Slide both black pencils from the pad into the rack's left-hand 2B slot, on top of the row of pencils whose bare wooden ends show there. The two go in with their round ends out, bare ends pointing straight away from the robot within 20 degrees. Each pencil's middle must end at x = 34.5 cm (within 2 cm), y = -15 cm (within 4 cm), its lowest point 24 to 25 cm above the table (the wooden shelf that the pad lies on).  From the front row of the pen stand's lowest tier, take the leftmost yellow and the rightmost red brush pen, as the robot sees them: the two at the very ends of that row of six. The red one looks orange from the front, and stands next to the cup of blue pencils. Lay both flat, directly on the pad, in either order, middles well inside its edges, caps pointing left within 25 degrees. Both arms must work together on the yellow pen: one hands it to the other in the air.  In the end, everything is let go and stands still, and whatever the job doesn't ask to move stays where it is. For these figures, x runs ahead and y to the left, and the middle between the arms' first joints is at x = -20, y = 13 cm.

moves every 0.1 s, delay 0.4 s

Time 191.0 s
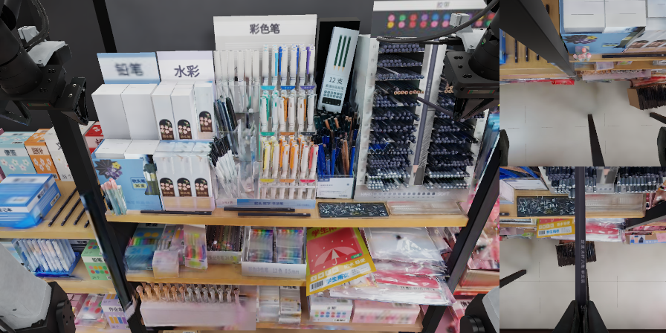C534 R582567375501593537600500495006 L415569384501590544600501495098

R500485508510500499500
R500486508510500499500
R500485508510500499500
R500485508510500499500
R500486508510500499500
R500486508510500499500
R500486508510500499500
R500486507510500499500
R500486507510500499500
R500487506508500499500
R500490506507500499500
R500491506506500499500
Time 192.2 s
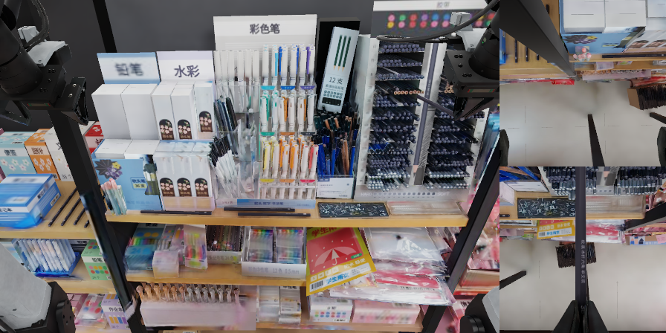C534 R582566376502592538600500495006 L415569384501590544600501495098

R500491506506500499500
R500491506506500499500
R499491506506500499500
R499491506506500499500
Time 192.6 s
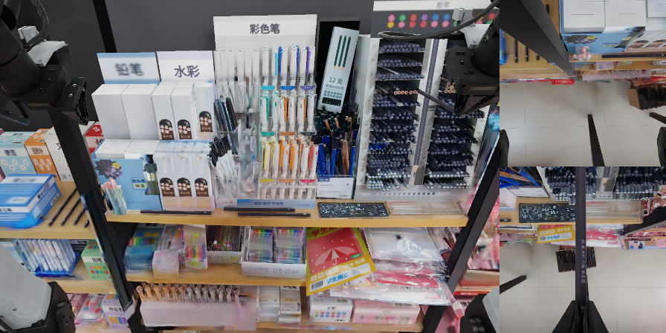C534 R582565375502592540600500495006 L415569384501590544600501495098

R500492505505500499500
R501492505505501500500
R501492504505501500500
R500493507505501500500
R501493509504501500500
R501494511504501500500
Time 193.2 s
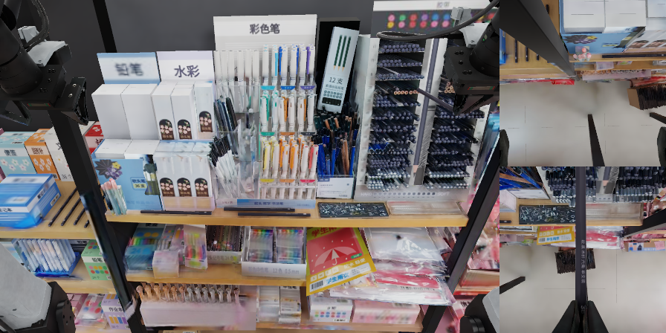C534 R581565376502591542600500496006 L415569384501590544600501495098

R501495514503501500500
R501497512
R501498513
R501497512
R501496511
R501496509503501500500
R501496507
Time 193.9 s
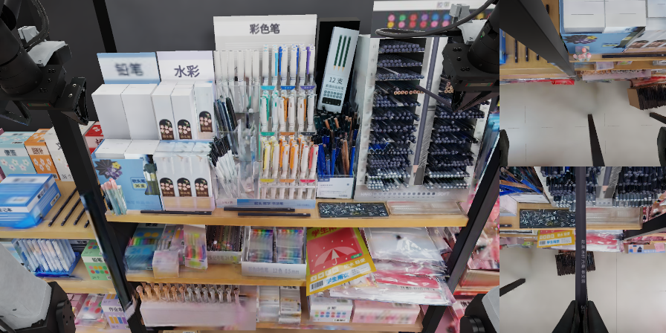C534 R581565378502591541600500496006 L415569384501590544600501495098

R501496507
R501496507
R501496507
R501497506
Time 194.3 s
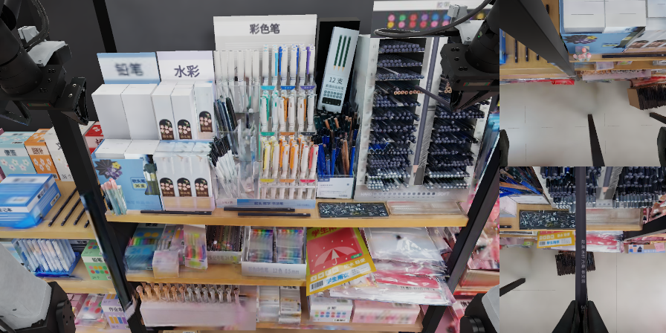C534 R581565379502591542600500496006 L415569384501590544600501495098

R501497506
R501497506
R501497506
R501497506
R501497506
R501497506
R501497505
R501497504
R501498503
R501499502
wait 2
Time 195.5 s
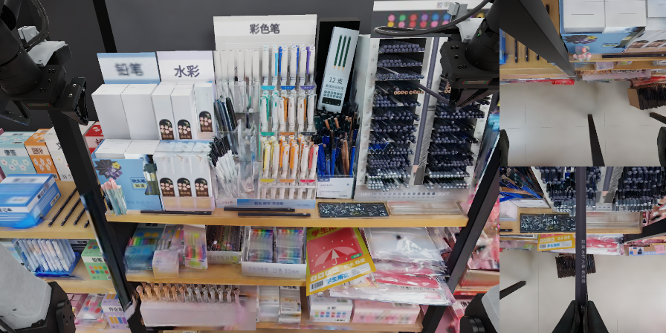C534 R581564380502590543600500495006 L415569384501590544600501495098

hold
R500501502
R500503502499500500500
R500505503
R501506503497500500500
R501505502
R500504500
hold
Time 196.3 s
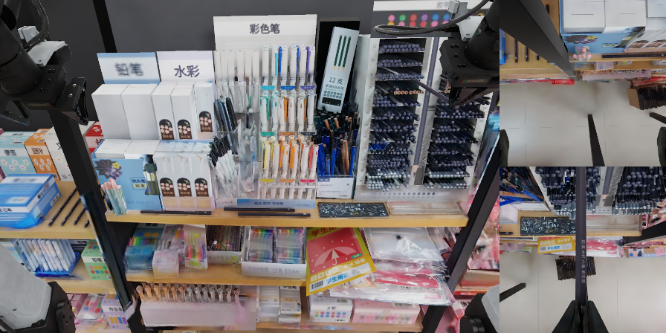C534 R582564381502590543600500495006 L415569384501590544600501495098

R500500498
R500500498
R500500498
R500500498
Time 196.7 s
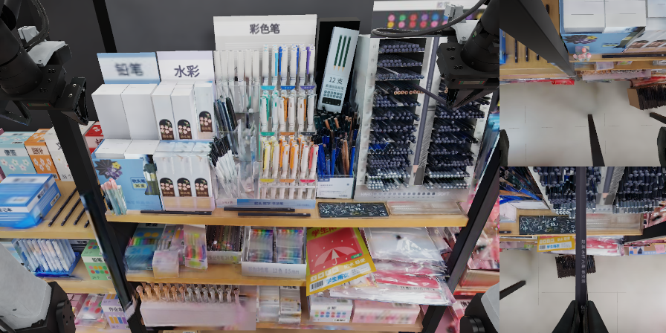C534 R582565382502591542600500495006 L415569384501590544600501495098

R500500498
R500500498
R500500498
R500500498
R500500498
R500500498
R500500499
R500501501
R500502505
R500504509498500500500
R500504514
R501504516498500500500
R501504517
R501503517498500500500
R500502517
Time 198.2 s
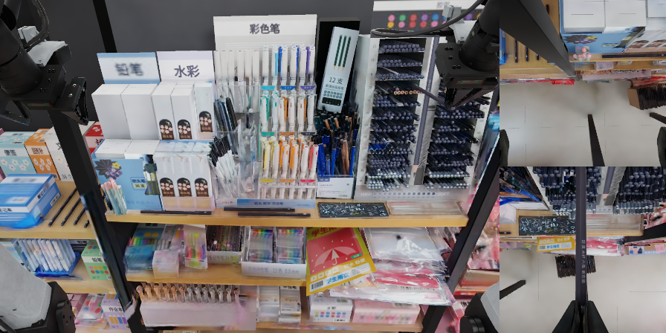C534 R582566385502591541600500495006 L415569384501590544600501495098

R500502517
R500501515502500500500
R501500514505500500500
R500498515510500499500
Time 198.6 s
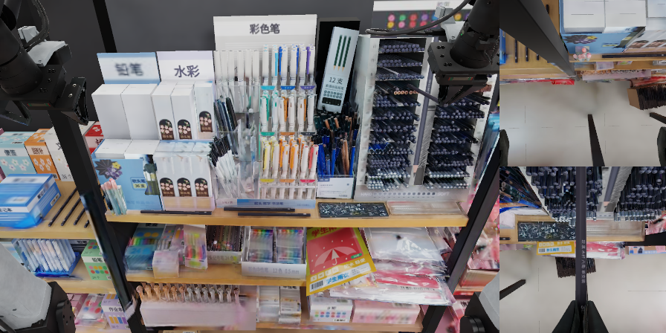C534 R582567391502592539600500495006 L415569384501590544600501495098

R501499517513500499500
R501497517517500499500
R501492517521500499500
R501490519523500499500
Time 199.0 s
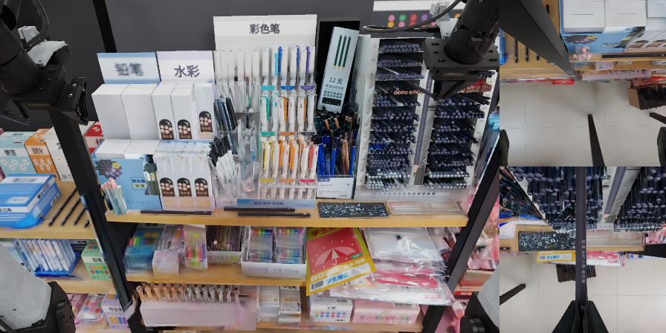C534 R582568396502591542600500495006 L415569384501590544600501495098

R501486523525500499500
R501482528528500499500
R501479530530500499500
R501476531530500499500
